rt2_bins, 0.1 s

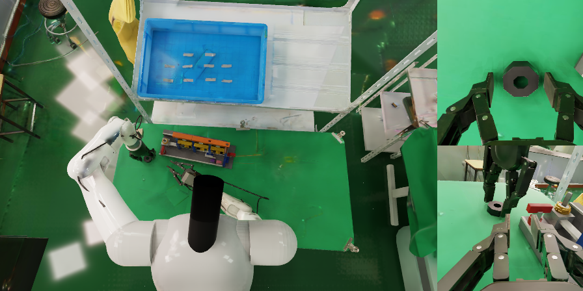R 341 186 77, 56 82 -14, 82 -52 23, 25. L 390 322 15, -3 0 -100, 15 -99 0, 59. Camera 40 -42 1347, 30 -1 -95, -1 -100 1

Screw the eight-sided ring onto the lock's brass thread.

0 128 128 128 128 128 128 187 128 128 128 128 128 128 104
